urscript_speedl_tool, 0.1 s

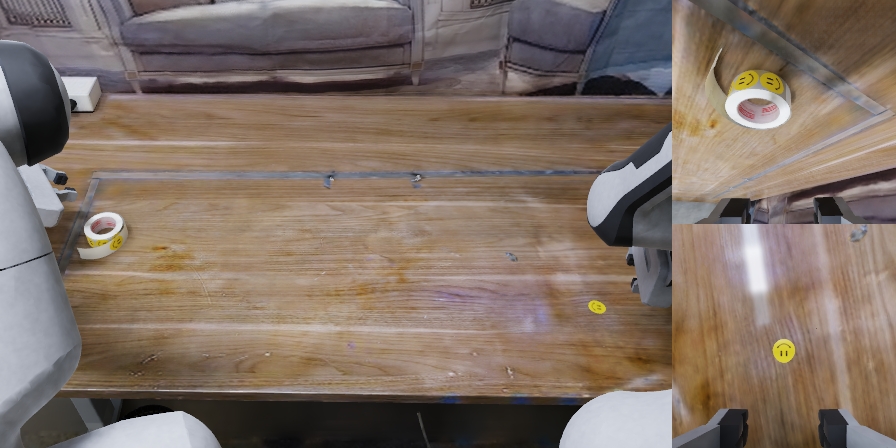R 447 749 625, 1 100 0, 18 0 98, 39. L -445 727 788, 67 59 45, -57 1 82, 34. Camera 846, 0 72 69, 100 0 0

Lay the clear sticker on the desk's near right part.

speedl(in_tool([0.000, 0.000, 0.000, 0.00, 0.00, 0.00]), a=5) # right
rq_move(127) # right
speedl(in_tool([0.000, 0.000, 0.000, 0.00, 0.00, 0.00]), a=5) # left
rq_move(144) # left
